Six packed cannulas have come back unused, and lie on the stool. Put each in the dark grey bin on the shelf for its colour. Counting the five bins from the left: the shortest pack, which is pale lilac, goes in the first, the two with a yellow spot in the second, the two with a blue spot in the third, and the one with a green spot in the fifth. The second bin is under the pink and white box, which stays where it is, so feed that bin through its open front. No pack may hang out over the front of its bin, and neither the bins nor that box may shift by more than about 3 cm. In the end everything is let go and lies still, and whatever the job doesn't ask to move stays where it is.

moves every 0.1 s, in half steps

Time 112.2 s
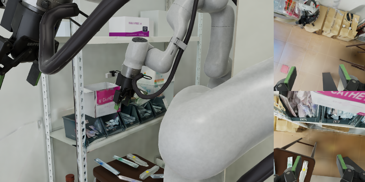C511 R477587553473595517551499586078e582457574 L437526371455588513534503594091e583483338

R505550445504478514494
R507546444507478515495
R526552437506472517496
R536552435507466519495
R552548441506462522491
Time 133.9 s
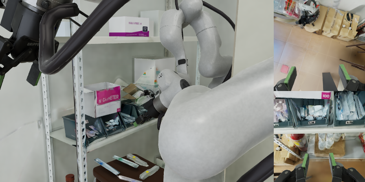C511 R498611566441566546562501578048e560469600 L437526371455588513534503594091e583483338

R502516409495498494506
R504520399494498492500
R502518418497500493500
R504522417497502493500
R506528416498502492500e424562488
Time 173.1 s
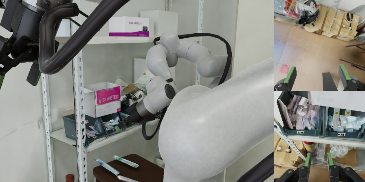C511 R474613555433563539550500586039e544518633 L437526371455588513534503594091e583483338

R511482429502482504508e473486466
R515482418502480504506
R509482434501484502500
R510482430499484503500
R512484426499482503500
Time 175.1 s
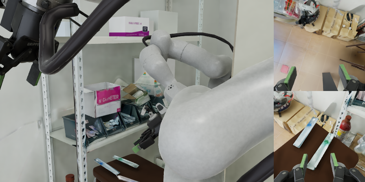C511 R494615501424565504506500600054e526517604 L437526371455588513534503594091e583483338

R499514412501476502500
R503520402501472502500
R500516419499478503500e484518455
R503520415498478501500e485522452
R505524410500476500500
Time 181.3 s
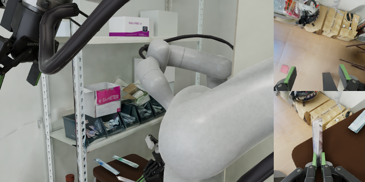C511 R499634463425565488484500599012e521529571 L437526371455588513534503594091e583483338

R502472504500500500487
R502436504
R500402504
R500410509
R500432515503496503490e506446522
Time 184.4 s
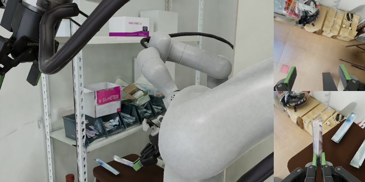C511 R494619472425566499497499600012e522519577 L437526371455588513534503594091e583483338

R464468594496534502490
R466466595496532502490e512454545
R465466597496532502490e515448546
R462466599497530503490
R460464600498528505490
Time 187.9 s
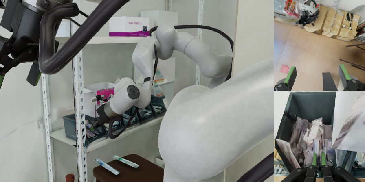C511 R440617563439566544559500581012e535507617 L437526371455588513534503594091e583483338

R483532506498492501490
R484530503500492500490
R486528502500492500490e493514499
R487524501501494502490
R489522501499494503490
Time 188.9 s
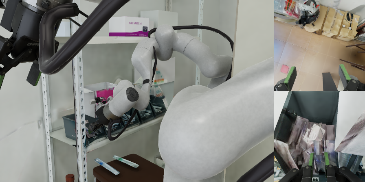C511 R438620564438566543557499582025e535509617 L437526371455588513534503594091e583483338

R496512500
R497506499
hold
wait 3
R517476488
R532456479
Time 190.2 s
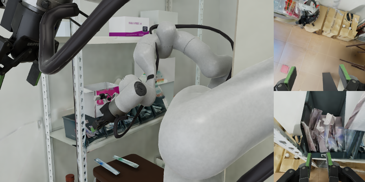C511 R446612548436567539554503584035e535505613 L437526371455588513534503594091e583483338

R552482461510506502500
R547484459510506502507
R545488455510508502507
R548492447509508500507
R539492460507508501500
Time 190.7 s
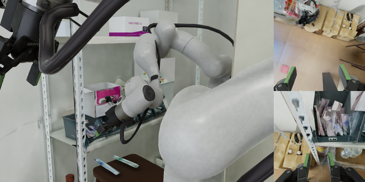C511 R453612535435565540555502584042e531504603 L437526371455588513534503594091e583483338

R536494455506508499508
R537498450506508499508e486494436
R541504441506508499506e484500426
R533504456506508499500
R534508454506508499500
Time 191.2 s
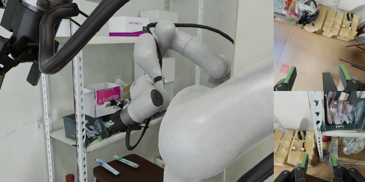C511 R459612523434563541555503584051e528504593 L437526371455588513534503594091e583483338

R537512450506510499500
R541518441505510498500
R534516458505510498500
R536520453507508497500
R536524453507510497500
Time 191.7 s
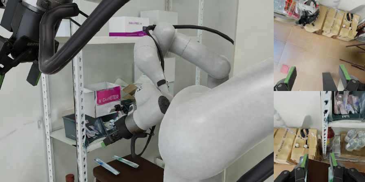C511 R464614510433562542555503583051e526508581 L437526371455588513534503594091e583483338

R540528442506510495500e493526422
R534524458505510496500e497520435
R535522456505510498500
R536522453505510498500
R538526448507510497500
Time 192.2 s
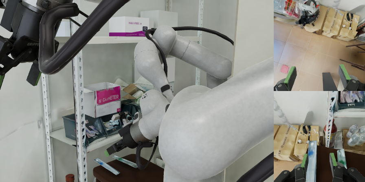C511 R469618498433561543556504583051e525512570 L437526371455588513534503594091e583483338

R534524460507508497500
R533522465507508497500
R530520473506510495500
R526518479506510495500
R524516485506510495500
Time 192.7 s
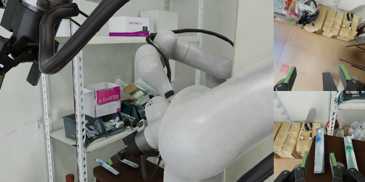C511 R473621488433561543556503583051e525517560 L437526371455588513534503594091e583483338

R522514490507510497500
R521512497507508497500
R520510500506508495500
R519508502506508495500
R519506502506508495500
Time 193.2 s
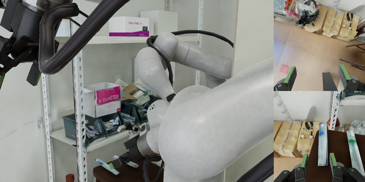C511 R475624483433560543557503582051e526520555 L437526371455588513534503594091e583483338

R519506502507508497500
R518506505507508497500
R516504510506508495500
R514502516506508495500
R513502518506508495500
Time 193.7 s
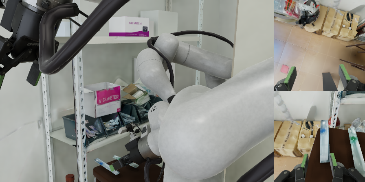C511 R476624481433560544557503582051e526521553 L437526371455588513534503594091e583483338

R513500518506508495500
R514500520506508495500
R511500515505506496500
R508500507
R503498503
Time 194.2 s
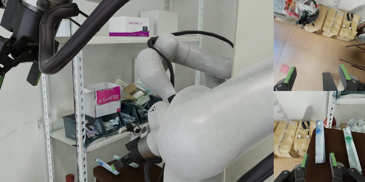C511 R477625483436560547560500580051e526521553 L437526371455588513534503594091e583483338

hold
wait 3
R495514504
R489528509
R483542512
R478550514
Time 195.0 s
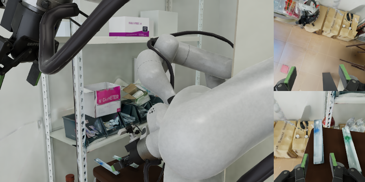C511 R477627485437560549561499579051e526523553 L437526371455588513534503594091e583483338

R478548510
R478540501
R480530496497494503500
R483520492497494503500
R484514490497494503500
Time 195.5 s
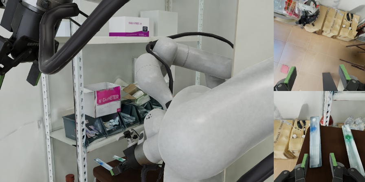C511 R476632488439561551562498578051e525526553 L437526371455588513534503594091e583483338

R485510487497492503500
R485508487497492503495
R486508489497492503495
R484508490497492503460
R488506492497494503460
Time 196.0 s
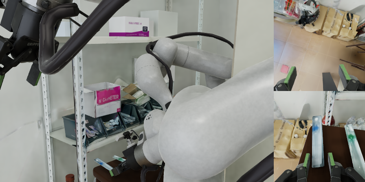C511 R475633487438561549561499579043e525526553 L437526371455588513534503594091e583483338

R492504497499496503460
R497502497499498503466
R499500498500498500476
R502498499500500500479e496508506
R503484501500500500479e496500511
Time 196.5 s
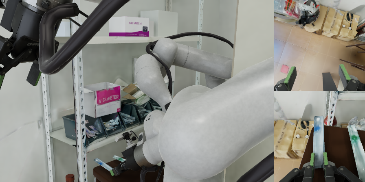C511 R474633486436560548559500580021e525526553 L437526371455588513534503594091e583483338

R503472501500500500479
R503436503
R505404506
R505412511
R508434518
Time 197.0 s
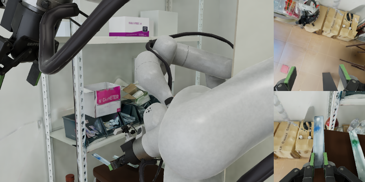C511 R472625483435560546559502581021e525524555 L437526371455588513534503594091e583483338

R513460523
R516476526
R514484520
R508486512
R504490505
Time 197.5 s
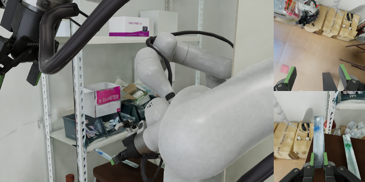C511 R474621486436560548559499581021e525520557 L437526371455588513534503594091e583483338

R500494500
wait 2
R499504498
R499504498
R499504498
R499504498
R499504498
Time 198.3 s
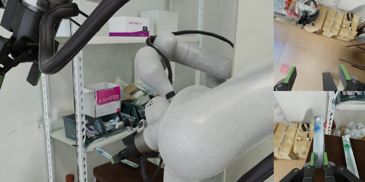C511 R474620486436560548559500581021e525520557 L437526371455588513534503594091e583483338

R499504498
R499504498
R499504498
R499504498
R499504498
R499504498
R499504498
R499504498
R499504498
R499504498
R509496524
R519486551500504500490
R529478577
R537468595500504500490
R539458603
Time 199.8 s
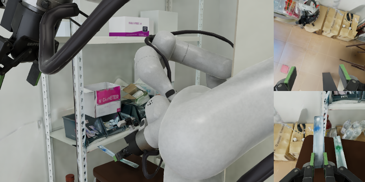C511 R477621495438561550563499578021e524518563 L437526371455588513534503594091e583483338

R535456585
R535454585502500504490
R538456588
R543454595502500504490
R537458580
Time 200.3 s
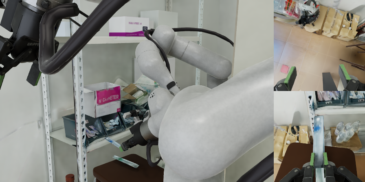C511 R482617509440561552565499576021e524511575 L437526371455588513534503594091e583483338

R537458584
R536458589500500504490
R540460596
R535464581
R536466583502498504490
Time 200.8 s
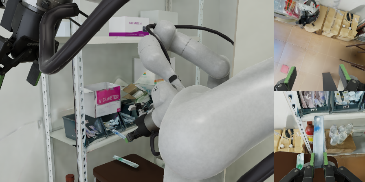C511 R487614524442561554567499574021e527505586 L437526371455588513534503594091e583483338

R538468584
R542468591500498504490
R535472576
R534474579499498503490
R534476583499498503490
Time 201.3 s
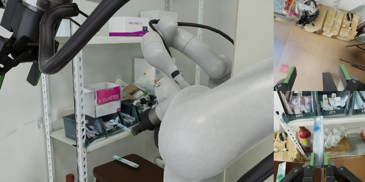C511 R493612538443561555569499572021e531500597 L437526371455588513534503594091e583483338

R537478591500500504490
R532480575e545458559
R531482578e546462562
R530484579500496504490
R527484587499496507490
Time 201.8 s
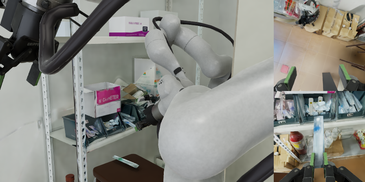C511 R498611554446561558572498569021e537496607 L437526371455588513534503594091e583483338

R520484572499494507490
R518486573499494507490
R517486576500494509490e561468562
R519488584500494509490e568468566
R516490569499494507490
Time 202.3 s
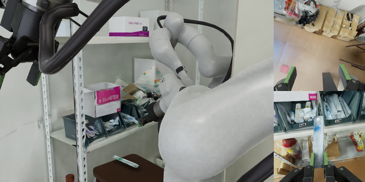C511 R501612569447560560574499567021e545494619 L437526371455588513534503594091e583483338

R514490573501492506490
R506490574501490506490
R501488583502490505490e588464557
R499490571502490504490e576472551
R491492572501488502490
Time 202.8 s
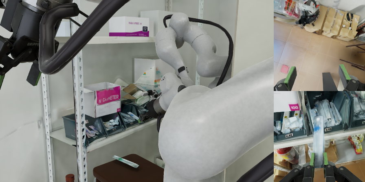C511 R502612584447559561576501566021e556492630 L437526371455588513534503594091e583483338

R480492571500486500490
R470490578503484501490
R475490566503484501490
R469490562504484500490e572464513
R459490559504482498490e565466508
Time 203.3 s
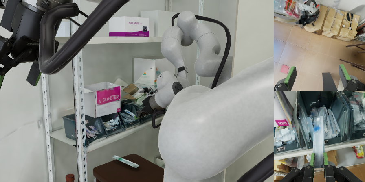C511 R496611597445560558574502568021e569489637 L437526371455588513534503594091e583483338

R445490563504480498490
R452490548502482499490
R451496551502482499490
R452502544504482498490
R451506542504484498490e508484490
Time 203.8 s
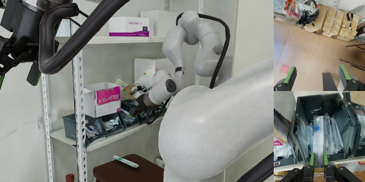C511 R487612607443561555570501571021e576488640 L437526371455588513534503594091e583483338

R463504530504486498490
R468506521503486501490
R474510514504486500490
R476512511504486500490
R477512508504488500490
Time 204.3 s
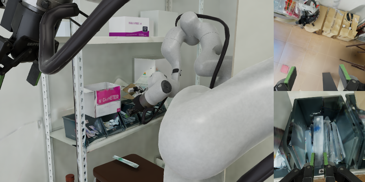C511 R483615613442561554569501572021e575489640 L437526371455588513534503594091e583483338

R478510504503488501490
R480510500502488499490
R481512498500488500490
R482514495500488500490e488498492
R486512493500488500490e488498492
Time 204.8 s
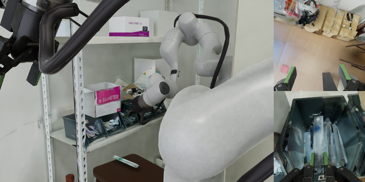C511 R480616616442561554568500573021e574490640 L437526371455588513534503594091e583483338

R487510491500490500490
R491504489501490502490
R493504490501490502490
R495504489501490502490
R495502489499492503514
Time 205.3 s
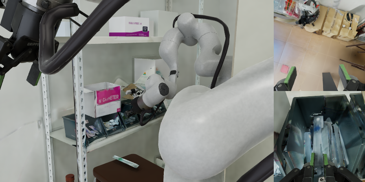C511 R480618616442561554568499574021e572490640 L437526371455588513534503594091e583483338

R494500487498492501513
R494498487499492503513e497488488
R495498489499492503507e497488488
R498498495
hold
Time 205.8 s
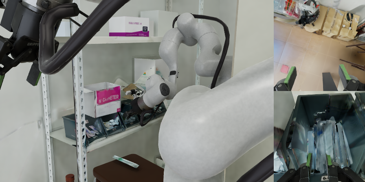C511 R479618614439561551565501576034e572490640 L437526371455588513534503594091e583483338

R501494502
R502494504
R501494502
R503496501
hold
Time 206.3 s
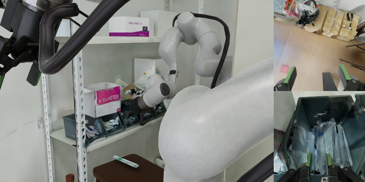C511 R478618615439560551564501576034e572489638 L437526371455588513534503594091e583483338

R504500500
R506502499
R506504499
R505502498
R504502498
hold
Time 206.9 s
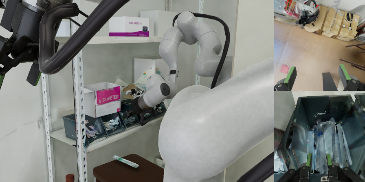C511 R479618614439560551564500577034e572488638 L437526371455588513534503594091e583483338

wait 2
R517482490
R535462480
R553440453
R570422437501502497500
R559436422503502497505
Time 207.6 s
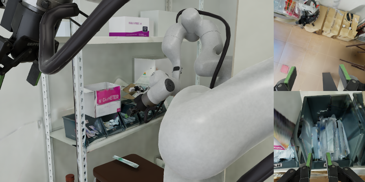C511 R484613608439562549564502577034e575484636 L437526371455588513534503594091e583483338

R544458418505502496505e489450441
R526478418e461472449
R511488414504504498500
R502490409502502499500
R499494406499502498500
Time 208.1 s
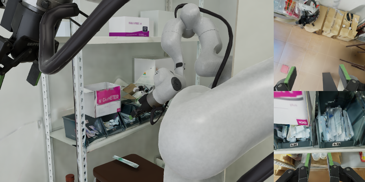C511 R490609591440563549564500577039e570479627 L437526371455588513534503594091e583483338

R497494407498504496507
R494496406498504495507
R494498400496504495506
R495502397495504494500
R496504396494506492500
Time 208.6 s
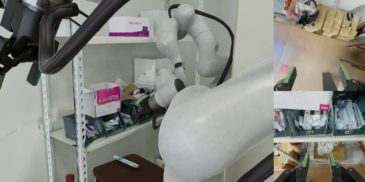C511 R492609573440564548563500578046e558480620 L437526371455588513534503594091e583483338

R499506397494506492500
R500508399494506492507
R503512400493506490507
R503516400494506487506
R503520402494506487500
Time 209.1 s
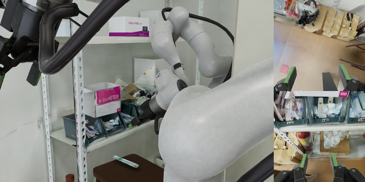C511 R492609552440566545562502578053e546486611 L437526371455588513534503594091e583483338

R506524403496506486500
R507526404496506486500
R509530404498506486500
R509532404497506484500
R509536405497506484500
